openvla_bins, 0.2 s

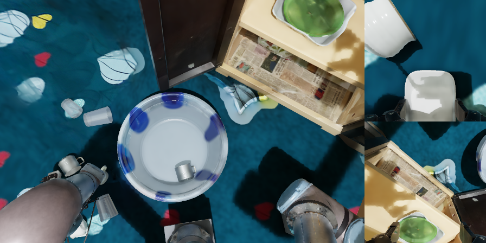R 463 -111 523, -10 -23 97, -99 15 -7, 87. L -460 315 1036, 1 25 97, -98 -21 6, 73. Camera 1101, 0 -25 -97

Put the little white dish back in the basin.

128 128 128 128 128 128 255 128 128 128 128 127 128 98
